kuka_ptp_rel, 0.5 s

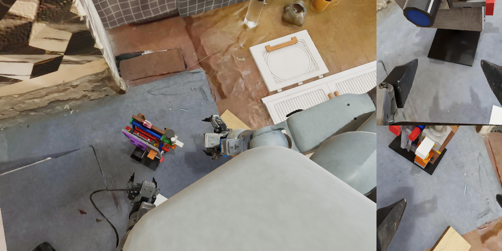R joints -31 17 -65 130 31 -30 27, 288 -155 243, 55 30 -78, 80 -45 39, 101. L joints 71 -39 33 -111 -17 20 -31, 286 93 151, 67 -31 -67, -65 -69 -33, 71. Camera 98 18 1202, 25 -15 -96, -52 -85 0

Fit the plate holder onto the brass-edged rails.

R: PTP_REL {A1 4.36, A2 -5.09, A3 -3.97, A4 -3.06, A5 -23.16, A6 3.94, A7 -11.94}
R: GRIP(101.4)
L: PTP_REL {A1 4.34, A2 -7.52, A3 -7.73, A4 -3.24, A5 -17.01, A6 11.73, A7 -7.95}
L: GRIP(71.9)
